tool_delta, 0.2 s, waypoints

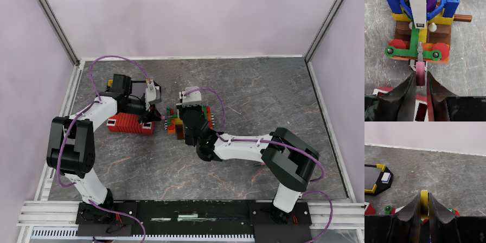R 1 746 532, -8 2 100, 100 -5 8, 9. L -117 850 520, 85 52 13, 16 -1 -99, 11. Camera 956, -3 86 50, 100 3 0

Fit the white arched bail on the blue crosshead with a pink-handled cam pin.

R498500499498502504491 L500500500500500500489
